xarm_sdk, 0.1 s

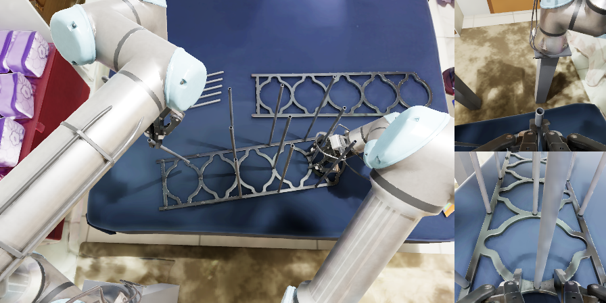R 537 -238 22, -17 65 -74, 97 25 0, 43. L 398 179 456, -52 5 -85, 10 99 0, 8. Camera 157 -40 1104, 34 9 -94, 11 -99 -5
right.set_servo_cartesian([537.0, -238.2, 22.2, 179.7, -42.0, 104.7])
right.set_gripper_position(416)
left.set_servo_cartesian([398.4, 178.9, 455.9, 179.9, -31.3, 174.3])
left.set_gripper_position(75)

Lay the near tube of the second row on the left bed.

right.set_servo_cartesian([536.8, -238.2, 22.2, 179.8, -41.9, 104.7])
right.set_gripper_position(405)
left.set_servo_cartesian([400.2, 180.8, 457.0, 180.1, -30.9, 174.2])
left.set_gripper_position(4)
